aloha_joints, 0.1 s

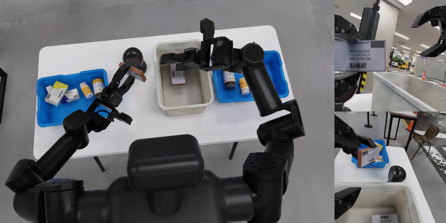R joints -43 -31 27 -83 -135 62 -54, 523 -54 297, 28 69 -67, 5 -70 -71, 83. L joints -22 43 -51 -86 -38 -9 24, 552 96 225, 79 -61 7, -6 -19 -98, 61. Camera -43 -14 1296, 35 -2 -94, -10 -100 -2
[-0.385, 0.755, -0.886, -1.501, -0.667, -0.150, 0.423, 0.59, -0.759, -0.541, 0.467, -1.446, -2.363, 1.076, -0.939, 0.80]

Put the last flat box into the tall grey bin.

[-0.522, 0.694, -0.934, -1.259, -0.687, -0.507, 0.601, 0.19, -0.745, -0.551, 0.463, -1.382, -2.513, 1.119, -0.912, 0.80]
